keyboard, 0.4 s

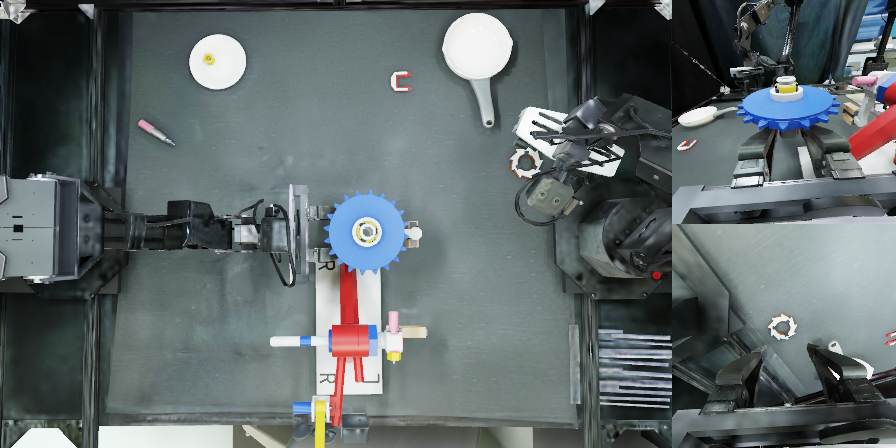R 327 764 165, -2 100 2, -90 -2 44, 60. L 31 727 28, 100 0 0, 0 0 -100, 28. Camera 832, -1 100 6, 100 1 0

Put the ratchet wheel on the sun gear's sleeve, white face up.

R> a1 L> x28
